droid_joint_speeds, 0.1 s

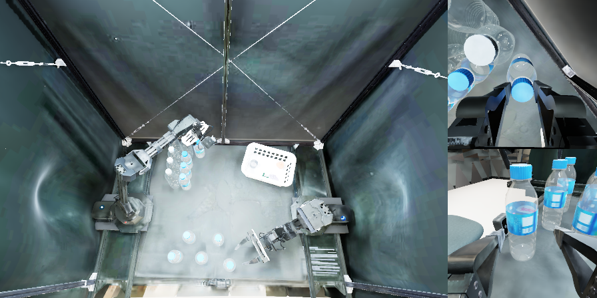R joints 26 22 58 -1 -81 -1, -205 -86 102, -47 88 -1, 88 47 1, 62. L joints 46 22 -22 0 87 85, 341 140 188, 4 -3 -100, 76 -65 5, 28. Camera -230 13 1252, 45 -1 -90, 1 -100 2

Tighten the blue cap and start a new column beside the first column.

[0.07, -0.01, -0.03, 0.02, 0.05, 0.00, 0.00, 0.00, 0.01, 0.08, 0.00, -0.09, 0.00, 0.75]
